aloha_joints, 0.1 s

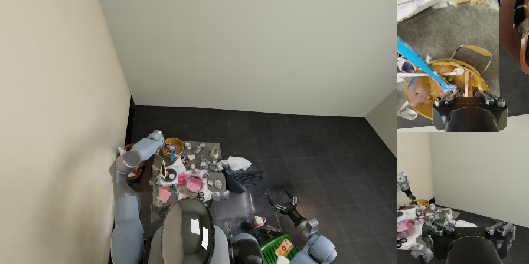R joints -93 70 102 117 28 -29 -74, 304 -454 302, 90 35 -25, 37 -93 4, 103. L joints -33 -70 107 -45 52 -35 -1, 740 223 34, 39 -11 -92, 25 97 0, 20. Camera -55 -10 1253, 62 -1 -78, 2 -100 3
[-0.573, -1.219, 1.875, -0.789, 0.914, -0.618, -0.010, 0.20, -1.618, 1.228, 1.782, 2.050, 0.488, -0.506, -1.294, 1.00]

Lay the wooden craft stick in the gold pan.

[-0.571, -1.219, 1.869, -0.783, 0.923, -0.619, -0.013, 0.20, -1.618, 1.228, 1.782, 2.050, 0.488, -0.506, -1.294, 1.00]
